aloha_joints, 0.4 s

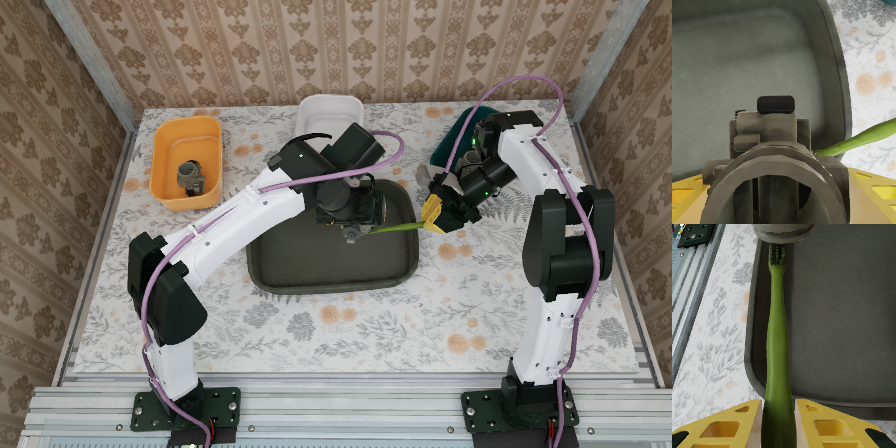R joints 1 114 95 -89 -49 -93, 310 -154 162, -28 73 -62, 95 11 -29, 16. L joints -51 108 107 -66 -3 -40, 303 -18 204, 29 -26 -92, -16 -96 22, 59. Camera -154 -19 956, 50 4 -86, 1 -100 -5
[-0.888, 1.891, 1.874, -1.148, -0.052, -0.701, 0.62, 0.021, 1.996, 1.656, -1.556, -0.854, -1.617, 0.17]

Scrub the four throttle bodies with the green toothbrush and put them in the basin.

[-0.888, 1.891, 1.874, -1.148, -0.052, -0.701, 0.19, 0.128, 1.995, 1.654, -1.408, -0.865, -1.616, 0.00]
